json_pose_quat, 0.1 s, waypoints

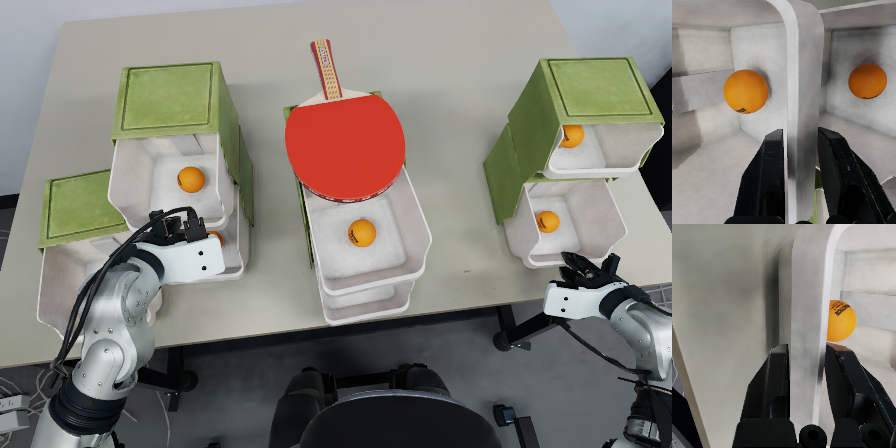R 312 -332 53, 78 18 -60, 60 5 80, 20. L 312 262 175, 78 -3 -62, -62 -7 -78, 18. Camera 67 42 694, 44 0 -90, 1 -100 0
{"right": {"position": [0.312, -0.332, 0.053], "rotation": [0.264, 0.587, 0.676, 0.359], "gripper": 0.020}, "left": {"position": [0.312, 0.262, 0.175], "rotation": [0.285, -0.653, 0.621, -0.327], "gripper": 0.018}}

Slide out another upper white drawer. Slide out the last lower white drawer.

{"right": {"position": [0.296, -0.335, 0.053], "rotation": [0.257, 0.593, 0.674, 0.359], "gripper": 0.017}, "left": {"position": [0.292, 0.258, 0.181], "rotation": [0.293, -0.646, 0.620, -0.335], "gripper": 0.016}}
